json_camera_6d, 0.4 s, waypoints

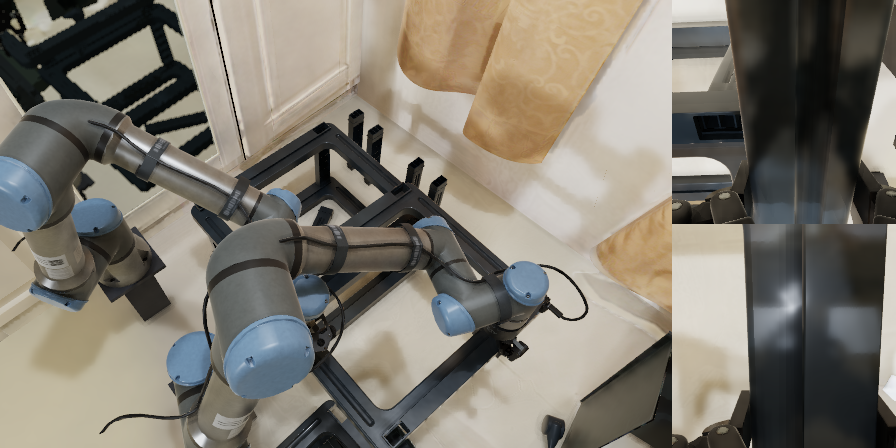R 333 258 1166, 3 52 85, 64 65 -42, 63. L -117 212 1194, -23 29 93, -77 53 -36, 57. Camera 1494, 0 -55 -84
{"right": {"position": [0.333, 0.258, 1.166], "rotation": [0.768, -0.560, 0.310, 0.639, 0.646, -0.418], "gripper": 0.063}, "left": {"position": [-0.117, 0.212, 1.194], "rotation": [0.597, 0.796, -0.105, -0.770, 0.530, -0.355], "gripper": 0.057}}

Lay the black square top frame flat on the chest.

{"right": {"position": [0.242, 0.153, 1.251], "rotation": [0.769, -0.559, 0.310, 0.638, 0.647, -0.418], "gripper": 0.022}, "left": {"position": [-0.206, 0.108, 1.278], "rotation": [0.604, 0.790, -0.102, -0.763, 0.537, -0.360], "gripper": 0.017}}
